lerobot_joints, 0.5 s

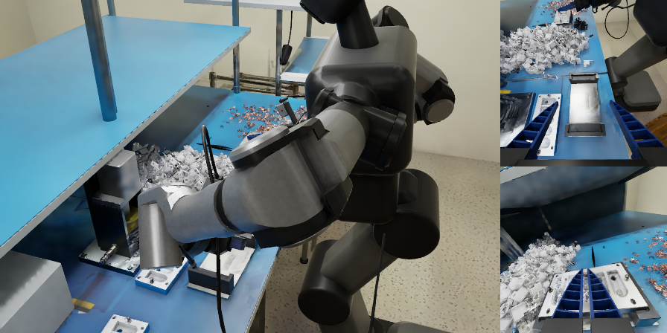R joints 39 -32 18 -129 85 20 26, 319 -268 75, 98 -1 -21, -6 -97 -23, 8. L joints -21 104 -47 -111 -29 -54 23, 238 240 111, -5 -74 -67, -100 7 0, 102. Camera -49 917 755, 26 -81 -54, -95 -30 0
{"right_j1.pos": 39.4, "right_j2.pos": -31.7, "right_j3.pos": 17.8, "right_j4.pos": -129.5, "right_j5.pos": 85.0, "right_j6.pos": 20.3, "right_j7.pos": 26.1, "right_grip.pos": 8, "left_j1.pos": -20.7, "left_j2.pos": 103.8, "left_j3.pos": -46.6, "left_j4.pos": -110.8, "left_j5.pos": -29.2, "left_j6.pos": -53.6, "left_j7.pos": 22.9, "left_grip.pos": 100}

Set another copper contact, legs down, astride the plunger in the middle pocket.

{"right_j1.pos": 38.2, "right_j2.pos": -29.4, "right_j3.pos": 21.5, "right_j4.pos": -130.0, "right_j5.pos": 81.4, "right_j6.pos": 25.5, "right_j7.pos": 6.0, "right_grip.pos": 1, "left_j1.pos": -20.7, "left_j2.pos": 103.8, "left_j3.pos": -46.6, "left_j4.pos": -110.8, "left_j5.pos": -29.2, "left_j6.pos": -53.6, "left_j7.pos": 22.9, "left_grip.pos": 100}
